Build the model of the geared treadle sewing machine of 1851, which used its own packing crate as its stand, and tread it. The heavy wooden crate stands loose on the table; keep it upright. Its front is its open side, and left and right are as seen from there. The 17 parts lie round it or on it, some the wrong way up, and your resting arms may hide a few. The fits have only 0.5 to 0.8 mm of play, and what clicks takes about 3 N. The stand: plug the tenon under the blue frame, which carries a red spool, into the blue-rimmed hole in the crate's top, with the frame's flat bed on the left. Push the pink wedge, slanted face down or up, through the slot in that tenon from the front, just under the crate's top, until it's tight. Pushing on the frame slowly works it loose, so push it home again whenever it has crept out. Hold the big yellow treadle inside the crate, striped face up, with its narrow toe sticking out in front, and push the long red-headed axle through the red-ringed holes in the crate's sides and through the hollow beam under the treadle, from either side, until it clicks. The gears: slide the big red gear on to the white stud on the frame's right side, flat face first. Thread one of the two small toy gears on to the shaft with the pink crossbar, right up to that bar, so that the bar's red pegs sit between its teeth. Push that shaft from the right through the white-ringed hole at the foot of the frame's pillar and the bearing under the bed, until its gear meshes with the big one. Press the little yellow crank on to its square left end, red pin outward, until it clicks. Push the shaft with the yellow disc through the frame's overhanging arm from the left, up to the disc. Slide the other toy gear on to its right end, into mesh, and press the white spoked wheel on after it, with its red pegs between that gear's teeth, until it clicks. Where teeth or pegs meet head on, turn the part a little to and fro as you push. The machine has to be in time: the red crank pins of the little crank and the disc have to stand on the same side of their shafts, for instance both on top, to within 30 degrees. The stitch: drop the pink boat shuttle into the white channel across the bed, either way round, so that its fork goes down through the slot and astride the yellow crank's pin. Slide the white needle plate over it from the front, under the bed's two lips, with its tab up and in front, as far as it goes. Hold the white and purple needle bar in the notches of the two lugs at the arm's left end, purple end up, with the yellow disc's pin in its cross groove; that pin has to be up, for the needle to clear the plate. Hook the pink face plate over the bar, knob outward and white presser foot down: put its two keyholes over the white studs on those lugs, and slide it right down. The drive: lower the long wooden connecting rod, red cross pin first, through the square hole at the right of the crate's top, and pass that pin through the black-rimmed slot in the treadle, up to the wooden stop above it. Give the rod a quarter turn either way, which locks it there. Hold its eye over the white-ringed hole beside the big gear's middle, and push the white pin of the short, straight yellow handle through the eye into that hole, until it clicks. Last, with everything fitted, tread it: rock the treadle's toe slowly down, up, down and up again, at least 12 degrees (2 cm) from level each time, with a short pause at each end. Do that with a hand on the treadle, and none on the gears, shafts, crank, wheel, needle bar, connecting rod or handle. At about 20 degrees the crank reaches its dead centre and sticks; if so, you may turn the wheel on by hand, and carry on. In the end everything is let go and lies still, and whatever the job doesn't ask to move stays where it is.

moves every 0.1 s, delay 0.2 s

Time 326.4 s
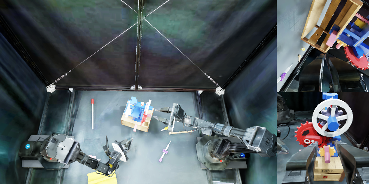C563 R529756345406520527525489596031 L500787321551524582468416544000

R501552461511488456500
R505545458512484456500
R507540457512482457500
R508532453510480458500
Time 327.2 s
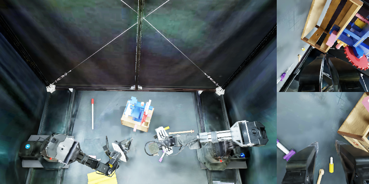C563 R533788315462591518457465583031 L500787321551524582468416544000

R517513443504473462500
R519514457503478470500
R519516471503484476500
R512510487502492487500
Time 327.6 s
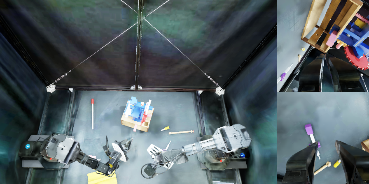C563 R538795296501598519422489561031 L500787321551524582468416544000

R505503496501496494500
R501498499
R500497499
R500497499
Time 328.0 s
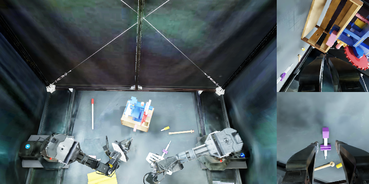C563 R542799292514597522415501553031 L500787321551524582468416544000

R499497499
R500498499
R500498499
R499498499
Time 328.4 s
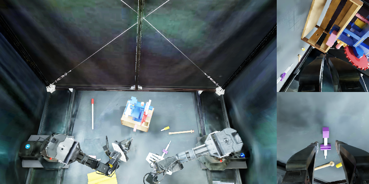C563 R542798292515596522415501552031 L500787321551524582468416544000

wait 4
R502508504501501501500
R504515507
R506518509
R507519510501503499500
R508517510502503498500
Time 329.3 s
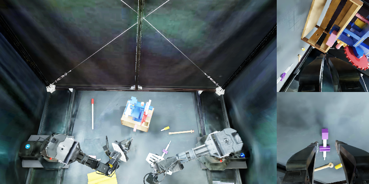C563 R542800292512597522414499551031 L500787321551524582468416544000

R508515510501503498500
R507512508501502498500
R506512506
R505513503501501498500
